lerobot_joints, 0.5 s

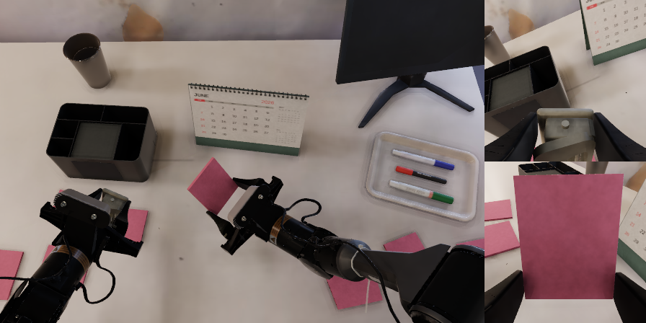R joints 51 102 -37 -7 -39 1, 285 44 119, 57 73 -38, 81 -59 7, 75. L joints -18 43 -20 23 13 -9, 250 238 196, 84 -15 -52, -33 -90 -27, 47. Camera 4 -4 849, 44 2 -90, 0 -100 -2
{"right_j1.pos": 51.2, "right_j2.pos": 102.5, "right_j3.pos": -36.7, "right_j4.pos": -6.9, "right_j5.pos": -38.9, "right_j6.pos": 0.7, "right_grip.pos": 76, "left_j1.pos": -17.8, "left_j2.pos": 42.8, "left_j3.pos": -19.8, "left_j4.pos": 23.2, "left_j5.pos": 13.4, "left_j6.pos": -9.3, "left_grip.pos": 47}

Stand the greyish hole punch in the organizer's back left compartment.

{"right_j1.pos": 48.5, "right_j2.pos": 114.1, "right_j3.pos": -44.5, "right_j4.pos": -9.6, "right_j5.pos": -56.3, "right_j6.pos": 5.4, "right_grip.pos": 64, "left_j1.pos": 17.6, "left_j2.pos": 66.2, "left_j3.pos": -27.6, "left_j4.pos": 55.1, "left_j5.pos": -21.4, "left_j6.pos": -41.0, "left_grip.pos": 36}
